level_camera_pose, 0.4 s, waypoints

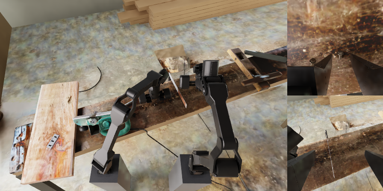R 237 670 535, -1 66 75, 100 1 0, 86. L 42 915 557, 2 100 3, 98 -2 20, 32. Camera 947, -2 83 55, 100 3 0
R559668384499566575600501500086 L511729389502600503598498520032

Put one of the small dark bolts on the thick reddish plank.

L510734389502600502598497520032
